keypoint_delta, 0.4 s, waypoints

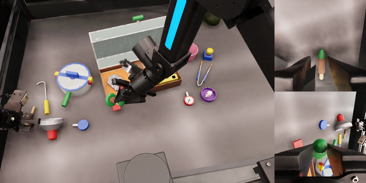R -56 572 278, -67 72 -18, -71 -69 -12, 22. L -396 693 247, 3 97 23, -100 1 8, 31. Camera 713, 0 88 48, 100 0 0

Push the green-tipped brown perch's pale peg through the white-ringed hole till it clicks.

R500500499486486497517516503 L501505501530500499468501503
